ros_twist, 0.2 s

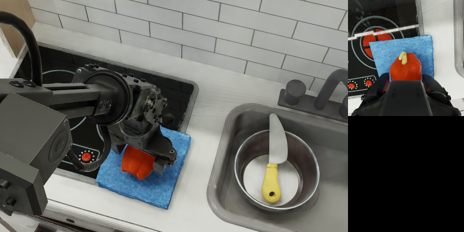R 235 -28 41, 2 0 -100, -16 -99 -1, 54. Camera 6 -145 648, 43 14 -89, 30 -95 0

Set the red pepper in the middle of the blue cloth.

twist: {linear: {x: 0.004, y: 0.003, z: 0.005}, angular: {x: -0.01, y: -0.02, z: 0.00}}
gripper: {position: 0.056}
